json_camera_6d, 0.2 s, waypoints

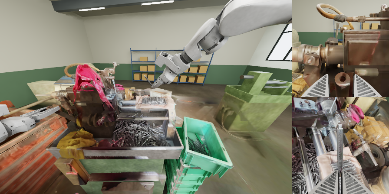R 50 -70 536, -47 38 79, 34 -75 57, 4. L -550 68 480, 1 -31 95, 100 0 -1, 43. Base. Camera 359, 0 -89 -45
{"right": {"position": [0.050, -0.070, 0.536], "rotation": [-0.812, -0.538, -0.224, 0.341, -0.750, 0.566], "gripper": 0.004}, "left": {"position": [-0.550, 0.068, 0.480], "rotation": [-0.003, -0.950, -0.313, 1.000, 0.000, -0.010], "gripper": 0.043}, "base": [0.000, 0.000, 0.000]}

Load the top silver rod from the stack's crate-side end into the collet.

{"right": {"position": [0.050, -0.070, 0.536], "rotation": [-0.812, -0.539, -0.223, 0.341, -0.749, 0.568], "gripper": 0.000}, "left": {"position": [-0.551, 0.061, 0.444], "rotation": [0.000, -0.948, -0.318, 1.000, 0.003, -0.009], "gripper": 0.045}, "base": [0.000, 0.000, 0.000]}
